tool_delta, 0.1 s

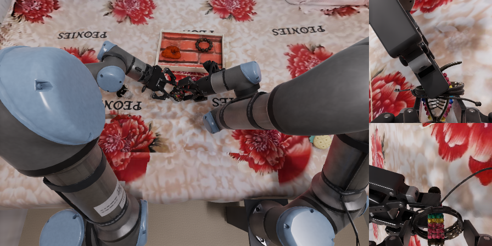R -16 676 422, -80 60 9, 59 80 -9, 68. L -33 686 437, 76 64 -13, -46 40 -79, 43. Camera 737, 1 92 39, 100 -1 0

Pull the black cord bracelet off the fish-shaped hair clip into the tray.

R501493487497500489501 L503495494512493503461
